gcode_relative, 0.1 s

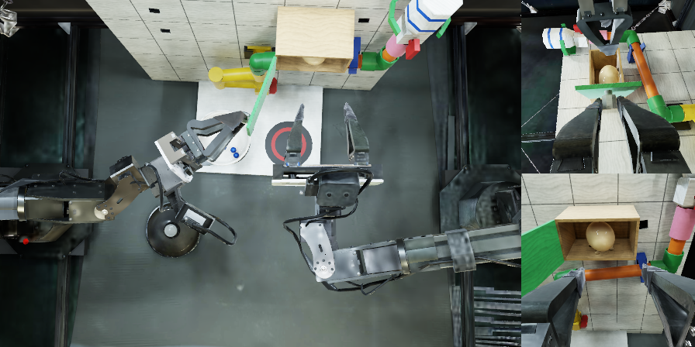R 143 -83 340, 100 1 -2, 1 -100 0, 55. L 130 39 345, 50 -87 -1, 0 1 -100, 14. Camera -2 0 949, 9 1 -100, 1 -100 -1

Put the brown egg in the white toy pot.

T1 G91 G1 X1.5 Y2.1 Z-0.2 A0.0 B0.0 C0.0 S56.4
T2 G91 G1 X-0.2 Y0.1 Z-0.4 A0.0 B0.0 C0.0 S7.1
